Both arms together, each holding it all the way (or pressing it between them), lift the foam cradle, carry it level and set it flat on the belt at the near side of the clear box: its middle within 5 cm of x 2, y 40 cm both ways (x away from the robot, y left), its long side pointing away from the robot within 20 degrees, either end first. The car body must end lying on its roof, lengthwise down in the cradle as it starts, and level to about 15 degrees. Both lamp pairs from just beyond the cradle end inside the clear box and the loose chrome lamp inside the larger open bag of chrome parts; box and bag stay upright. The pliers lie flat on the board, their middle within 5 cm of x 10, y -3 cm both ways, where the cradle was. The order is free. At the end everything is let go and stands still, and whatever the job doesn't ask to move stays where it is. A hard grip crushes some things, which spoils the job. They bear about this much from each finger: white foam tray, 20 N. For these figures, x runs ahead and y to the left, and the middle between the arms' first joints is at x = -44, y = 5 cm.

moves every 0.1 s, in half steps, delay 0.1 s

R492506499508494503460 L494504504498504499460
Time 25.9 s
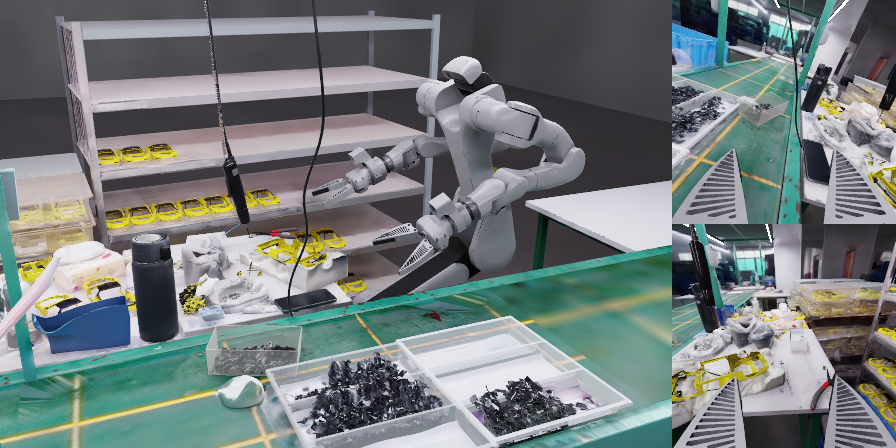C520 R485666762412537469467500594109e643624799 L531666636414538466454470584109e677623706

R484512497515488505460 L487508508496510499460
R472520494530478511460 L474518518494520498460e517526423
R462528493540472514460 L463522525492528497460e517534398
R457530489541468515460 L455528531489534496460
R455528488543466515460 L447528536489538496460
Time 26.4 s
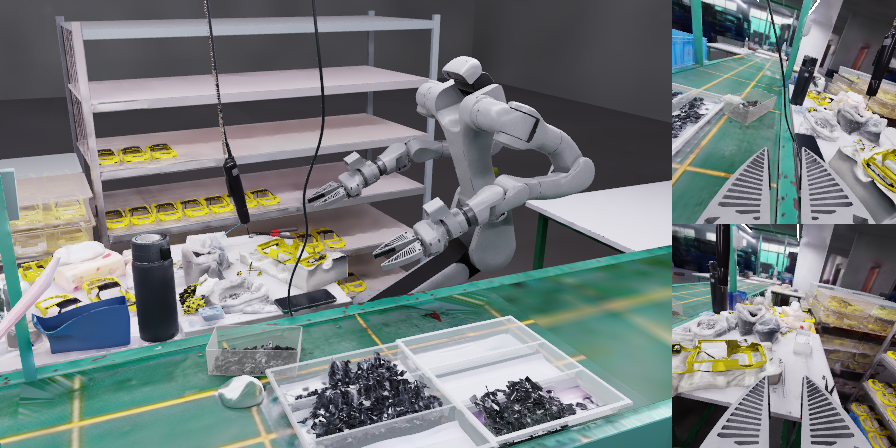C520 R479671761415538462451473583026e634631810 L524670640410538479469476592026e678628693

R455528488543466515474 L447528536489538496474
R455530490543468517494 L446528534488538498500
R455528490543468517500 L448528533488538498500
R455524488543466517500 L449530529489536496500
R451524489545468518500 L449530529487536495500
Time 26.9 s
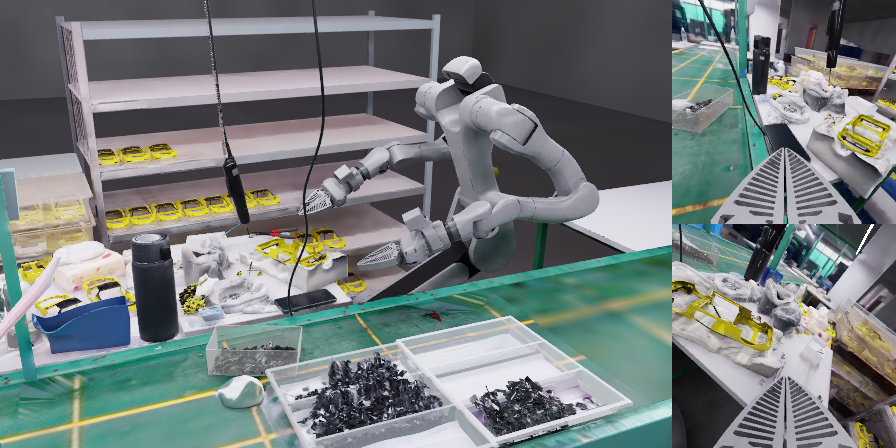C520 R467680759423544454437436545000e612638829 L511679650409541509503487599000e669638666

R449528488546470519500 L450530527487538495500
R450530486545470518500 L449528529487538495500
R452530487545470518500 L449528524486536497500
R452530487546470520500 L454526522488534498500
R449530488546470520500 L455522518488532498500
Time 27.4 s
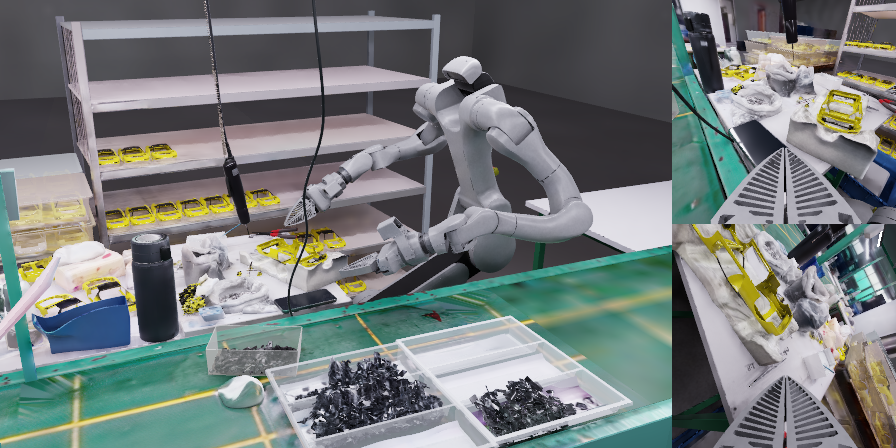C520 R456688757426550454443418504000e593638840 L500687658416545531532494595000e656641646

R453526490541474517500 L464514513490524499500
R457520491537478515500 L470508506491518501500
R469512493526484511500 L482506504494512500500
R477504498514490507500 L487502500496506501500
R490502499507496505500 L494500500
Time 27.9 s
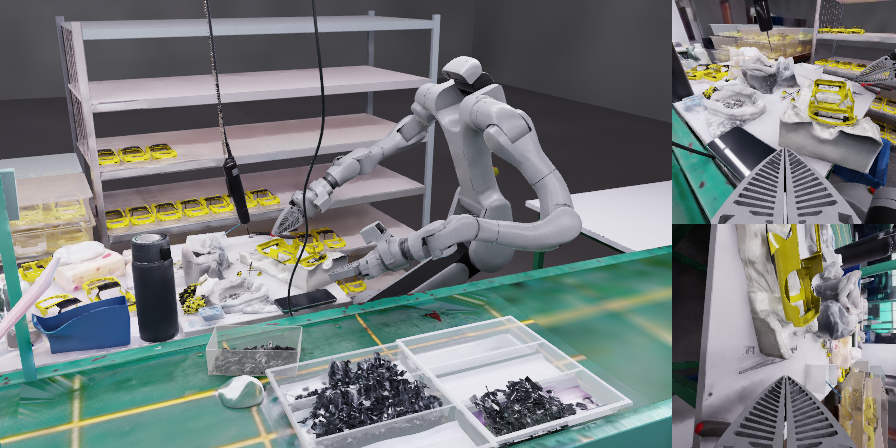C520 R447694756428554456453416473000e577635845 L494689660422548540545499589000e646641635

hold
hold
R497496501
R497498501
R497498501
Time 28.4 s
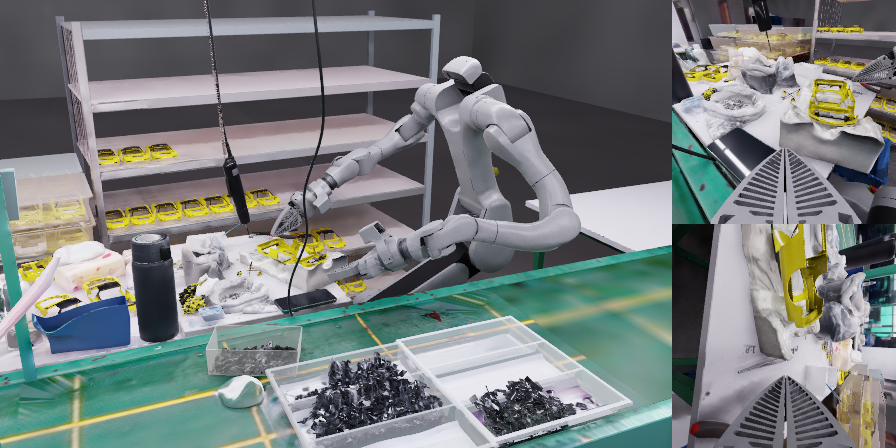C520 R447694755428554456454416472000e576635845 L494689660422548540546500589000e645641635

hold
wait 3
R497508490 L487506508
R494516481 L474510514
R487514478 L464510511
R483514475499498502500 L460512511
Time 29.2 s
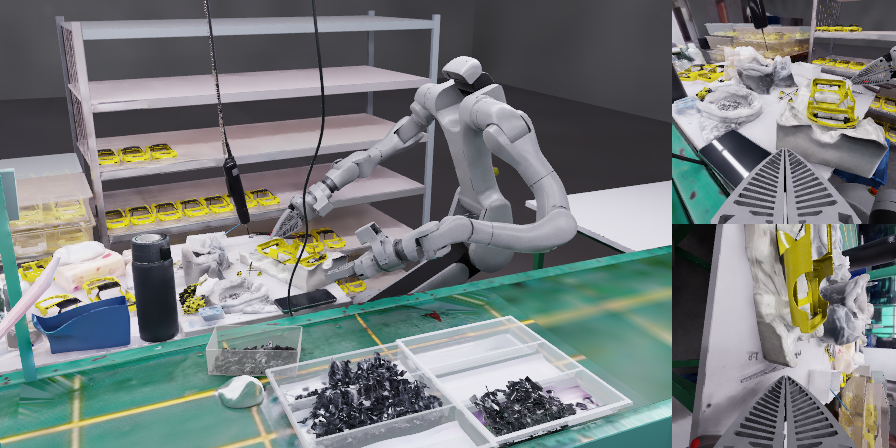C520 R447698752429554456454416471000e574636843 L490691664423548541547500589000e641643634

R486510480 L463510508
R489504483 L468506506
R493502489 L481502500
R494498498 L492500497
L498502495
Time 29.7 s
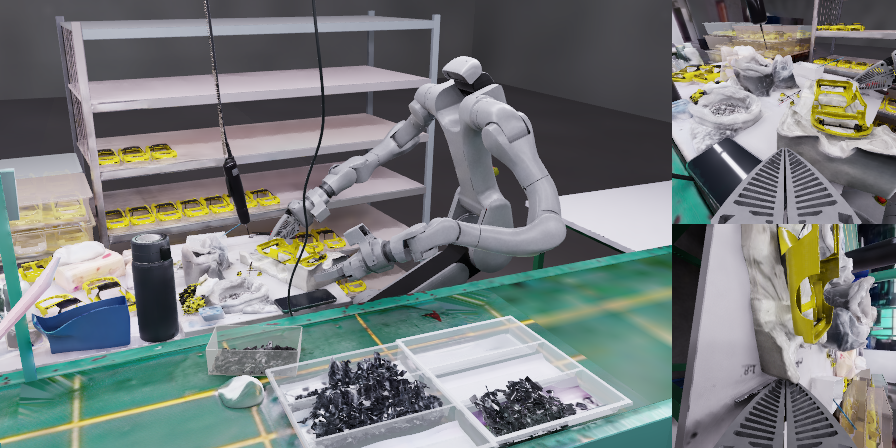C520 R445699749428554455455416471000e572639841 L484693666422548541546500589000e636645634

L499502496
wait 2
R501500496 L497502501
R503500492 L496500505
R503500492 L497500508
R503498492 L497498508
R505498491 L497500508
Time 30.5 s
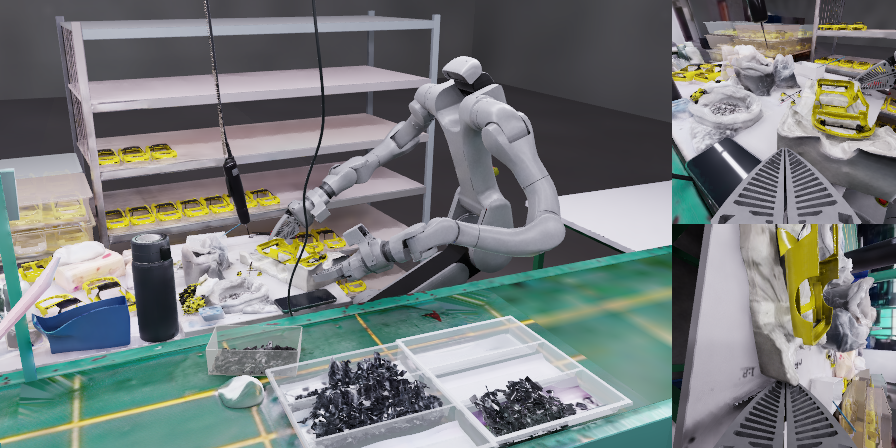C520 R445699748428554455455416471000e571639841 L484693667422548540546500589000e635646634

R505500491 L495500507
R505500493 L495500507
R505500491 L497500509
R507500487 L498500512
R507500487 L500498511
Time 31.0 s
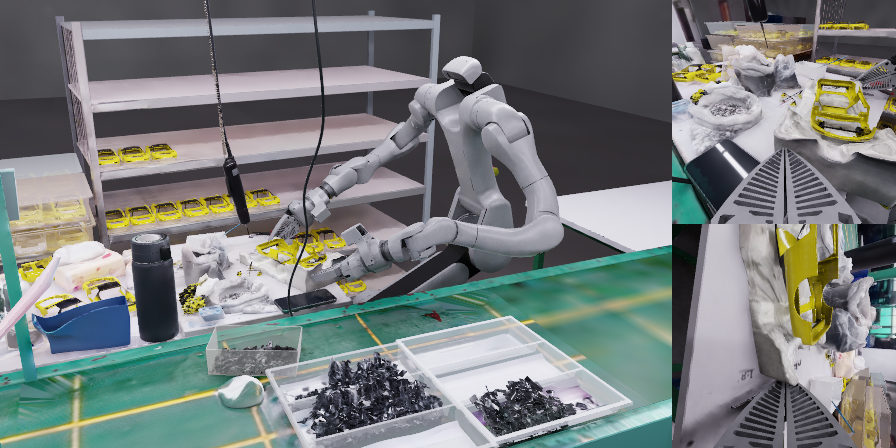C520 R445699748428553456455416471000e571640840 L482693667422548539545501589000e635646635

R508500488 L502498511
R510500489 L502500513
R511500487 L502500513
R509502486 L502498513
R511502487 L502498513
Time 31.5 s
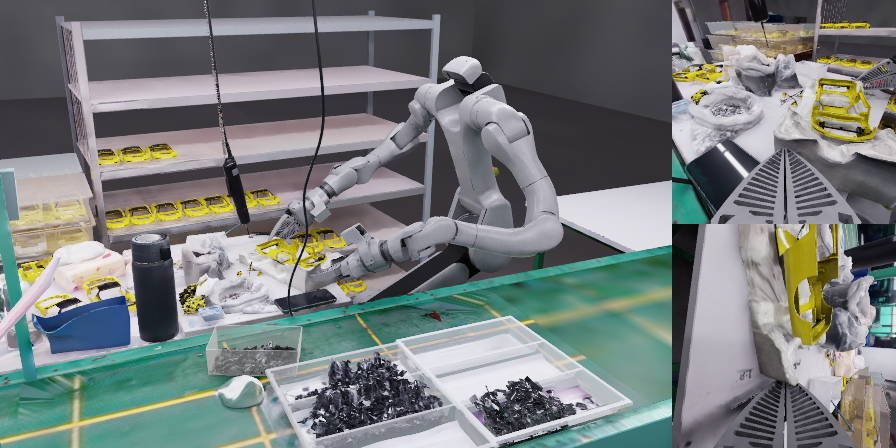C520 R445699748427553457455415471000e571640840 L482694667422549539545501590000e634646635

R511502487 L504498514
R511502487 L504498514
R511502487 L504498514
R511502487 L504498514
R511502487 L504498514
R511502487 L504498514
R511494487 L504492514
R511488487 L504484514
R512474483 L508470513503500499500
R515466482 L512458513
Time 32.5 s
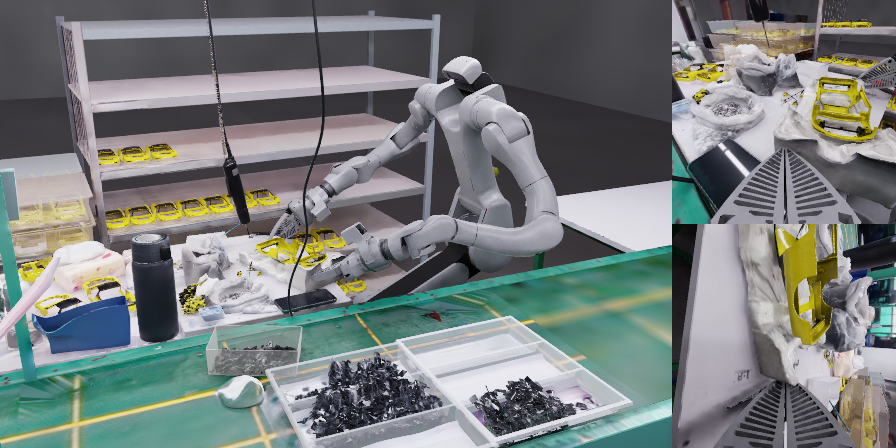C520 R445696747427553457455415471000e571640840 L483691666422550537543501590000e636646635

R525462471499492497500 L531454509504498501500
R533462461499488497500 L549456507504494501500
R539474450499484497500 L564472506504492499500
R543484443499482497500 L570482501504490499500
R543486445499484497500 L564488504504492499500
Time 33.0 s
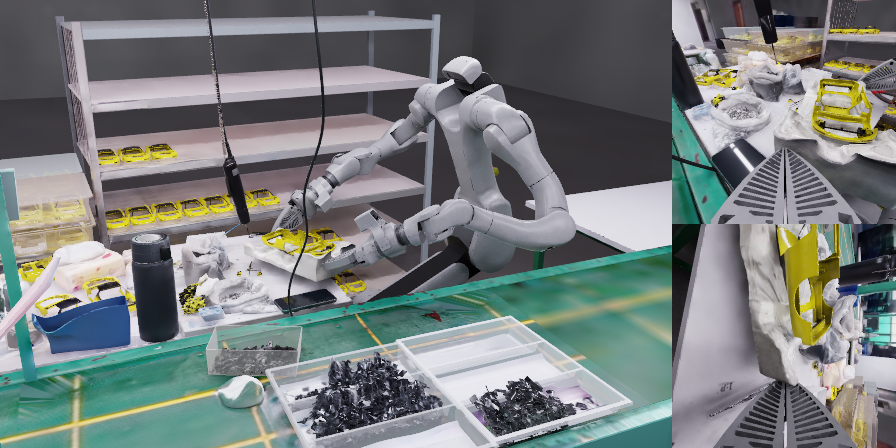C520 R451688740431554451457416468000e569638842 L494682662418549531536501593000e647643640

R542490441499484497500 L566494504504492499500
R542496434498482499500 L570496501504490499500
R541494432498480499500 L571498502504490501500
R531492449498486499500 L545496510504494501500
R532492446498484499500 L546496508504494501500
